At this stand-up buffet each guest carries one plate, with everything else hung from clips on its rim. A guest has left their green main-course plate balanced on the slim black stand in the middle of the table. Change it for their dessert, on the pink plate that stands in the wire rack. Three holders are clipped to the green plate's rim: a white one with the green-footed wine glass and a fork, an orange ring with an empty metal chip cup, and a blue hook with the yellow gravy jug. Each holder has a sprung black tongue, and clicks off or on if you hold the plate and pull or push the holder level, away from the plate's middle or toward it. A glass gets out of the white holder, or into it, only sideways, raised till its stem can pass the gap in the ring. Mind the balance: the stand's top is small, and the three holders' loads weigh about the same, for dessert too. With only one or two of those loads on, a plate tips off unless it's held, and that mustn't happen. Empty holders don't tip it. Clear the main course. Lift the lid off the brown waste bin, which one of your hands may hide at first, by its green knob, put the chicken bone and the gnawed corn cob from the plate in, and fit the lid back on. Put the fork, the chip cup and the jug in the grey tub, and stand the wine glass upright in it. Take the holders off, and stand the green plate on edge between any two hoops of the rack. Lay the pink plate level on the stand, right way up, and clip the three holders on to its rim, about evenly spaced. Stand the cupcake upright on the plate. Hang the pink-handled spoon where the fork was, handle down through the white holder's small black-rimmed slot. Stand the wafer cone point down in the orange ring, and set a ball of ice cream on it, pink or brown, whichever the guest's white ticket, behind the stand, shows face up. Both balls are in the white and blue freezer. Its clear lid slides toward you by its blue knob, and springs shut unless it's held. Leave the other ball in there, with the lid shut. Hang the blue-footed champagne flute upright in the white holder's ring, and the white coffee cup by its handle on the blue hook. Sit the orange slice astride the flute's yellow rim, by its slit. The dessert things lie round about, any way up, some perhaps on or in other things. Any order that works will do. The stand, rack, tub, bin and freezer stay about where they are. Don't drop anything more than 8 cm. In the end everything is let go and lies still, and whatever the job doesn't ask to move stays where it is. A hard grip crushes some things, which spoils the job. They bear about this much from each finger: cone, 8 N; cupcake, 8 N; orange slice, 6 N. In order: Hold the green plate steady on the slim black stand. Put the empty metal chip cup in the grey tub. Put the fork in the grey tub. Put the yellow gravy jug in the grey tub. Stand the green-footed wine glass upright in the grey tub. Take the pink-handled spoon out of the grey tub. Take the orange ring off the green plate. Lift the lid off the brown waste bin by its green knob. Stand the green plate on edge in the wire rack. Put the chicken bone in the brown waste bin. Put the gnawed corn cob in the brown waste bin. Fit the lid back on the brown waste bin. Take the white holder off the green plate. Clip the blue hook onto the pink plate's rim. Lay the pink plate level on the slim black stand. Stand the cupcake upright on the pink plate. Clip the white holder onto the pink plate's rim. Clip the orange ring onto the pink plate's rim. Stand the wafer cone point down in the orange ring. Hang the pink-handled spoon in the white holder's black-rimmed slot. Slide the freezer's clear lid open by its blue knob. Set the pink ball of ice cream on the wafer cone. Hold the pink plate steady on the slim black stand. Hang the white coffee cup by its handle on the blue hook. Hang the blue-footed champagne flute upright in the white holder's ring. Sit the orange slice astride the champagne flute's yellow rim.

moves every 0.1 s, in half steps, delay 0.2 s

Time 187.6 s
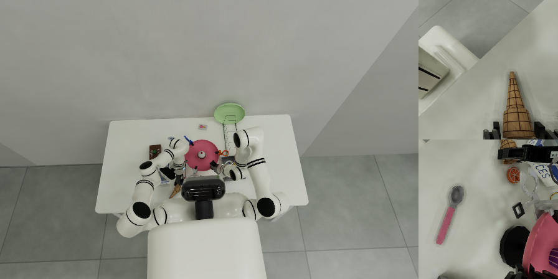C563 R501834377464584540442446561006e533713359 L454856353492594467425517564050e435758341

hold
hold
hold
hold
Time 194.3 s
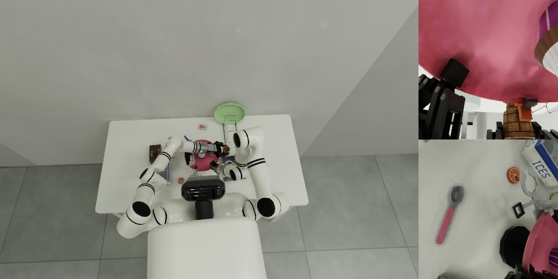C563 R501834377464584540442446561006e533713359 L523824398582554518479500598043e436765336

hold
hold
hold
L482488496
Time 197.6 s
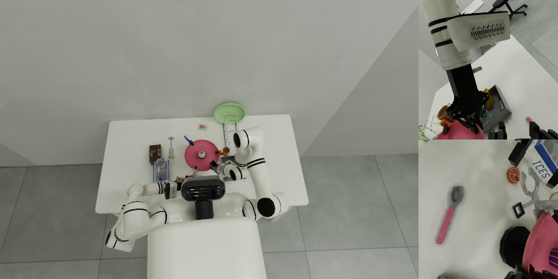C563 R501834377464584540442446561006e533713359 L483826348583548528497555417034e407777274

L475566482451470485500e521510493
L475568484453470484500e522510499
L475568484451470485500
L476566485451470485500
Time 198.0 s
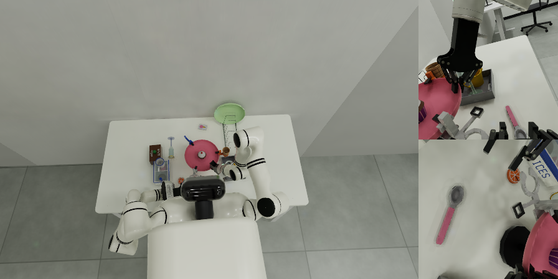C563 R501834377464584540442446561006e533713359 L478839345582549529521522405034e410778272

L486536494475484491500
L497510499495496498500
hold
hold
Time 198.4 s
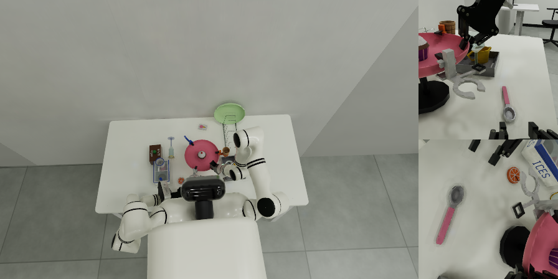C563 R501834377464584540442446561006e533713359 L475848343581550529534500406034e412779273

hold
hold
L522514507500502500500
L545528512500504500500
L554528517500506500500
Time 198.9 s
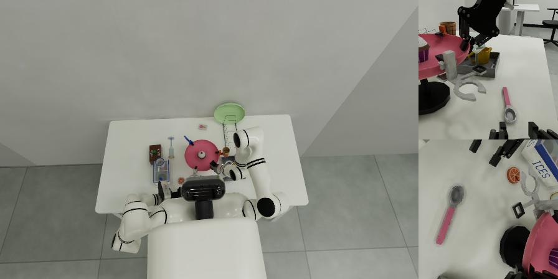C563 R501834377464584540442446561006e533713359 L476849343581551529534500406034e413780274

L550528517
L542524516
L541520512
L533516512e504504525
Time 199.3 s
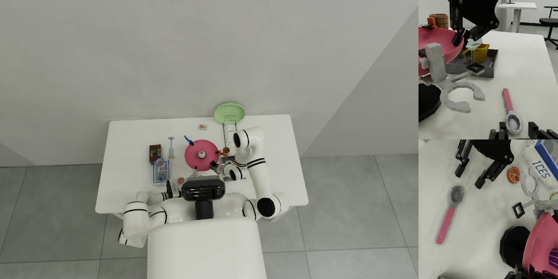C563 R501834377464584540442446561006e533713359 L486855346582551527532500405034e417783280

L527514508e497502524
L510508506
L502504504
L501500502499500498467
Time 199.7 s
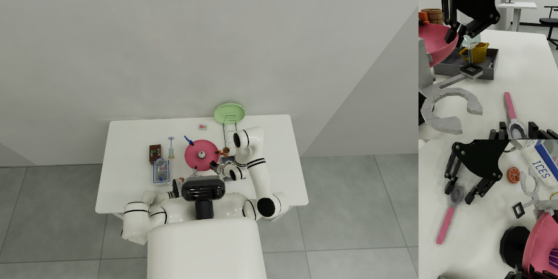C563 R501834377464584540442446561006e533713359 L491858348582551527531500405034e419784283

L500500500499500498467
L499498503500500500478
L501498502500500500478
L500500500502500499478
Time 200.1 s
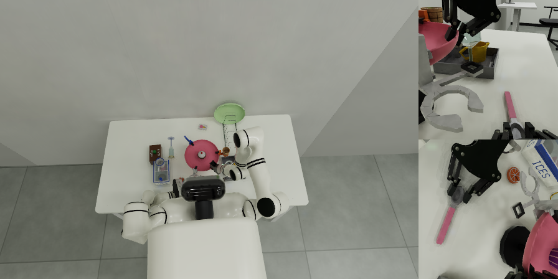C563 R501834377464584540442446561006e533713359 L491858348582550527532499405023e419784284

hold
hold
hold
hold
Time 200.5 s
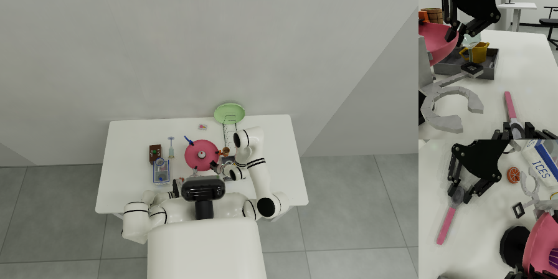C563 R501834377464584540442446561006e533713359 L491858348582550527531500405023e419784284

L500480500
L500460500
L499466494504506503490
L499478489505512502490
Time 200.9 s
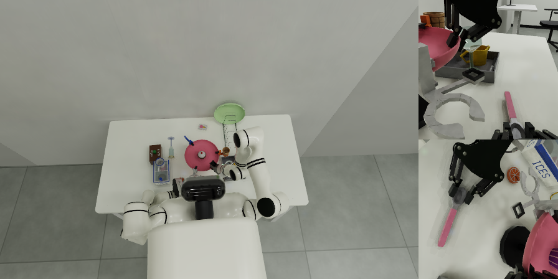C563 R501834377464584540442446561006e533713359 L492853348583549527532499405023e417783283

L506482481509520500490e474492516
L510480477513526500490e475492525
L514480463520538499490
L518476452523550497490
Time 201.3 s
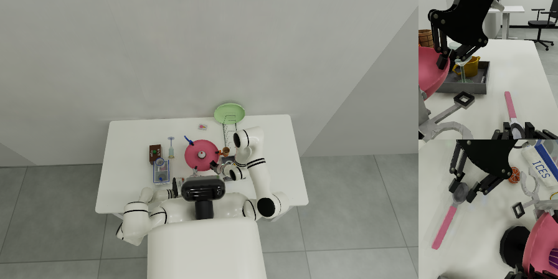C563 R501834377464584540442446561006e533713359 L493849345586548520519506402023e413782285

L521470450523552497490
L520470453526552498490
L512466458529552498490
L506462465529552498490
